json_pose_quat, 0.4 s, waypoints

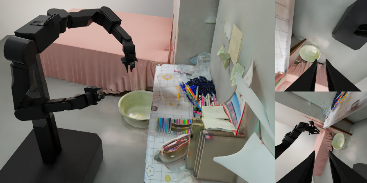R 434 -12 168, 40 90 -14, 29 -27 -92, 35. L 522 319 129, 0 0 -100, -88 -47 0, 21. Base. Camera 917 -1255 1067, -17 81 -56, 98 21 0
{"right": {"position": [0.434, -0.012, 0.168], "rotation": [0.604, -0.754, 0.011, -0.258], "gripper": 0.035}, "left": {"position": [0.522, 0.319, 0.129], "rotation": [0.002, 0.857, -0.516, 0.001], "gripper": 0.021}, "base": [0.000, 0.000, 0.000]}

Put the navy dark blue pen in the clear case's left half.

{"left": {"position": [0.523, 0.319, 0.130], "gripper": 0.023}, "base": [0.020, 0.003, -0.007]}
